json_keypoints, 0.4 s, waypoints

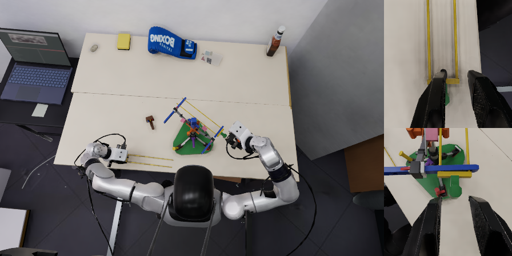R 255 -132 242, 39 55 -73, 81 -59 -1, 27. L 172 324 51, -4 -49 -87, -100 7 0, 21. Camera -13 14 1079, 33 1 -94, 6 -100 1
{"right": {"points": [207.7, -198.4, 330.0, 236.0, -118.0, 242.3, 274.0, -145.7, 241.8]}, "left": {"points": [176.6, 383.7, 155.1, 151.8, 325.9, 50.9, 192.6, 322.9, 50.9]}}

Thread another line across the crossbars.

{"right": {"points": [207.6, -198.1, 329.9, 235.6, -117.8, 242.1, 274.0, -145.7, 241.6]}, "left": {"points": [174.1, 388.3, 156.3, 150.0, 332.5, 51.0, 189.2, 330.1, 50.6]}}
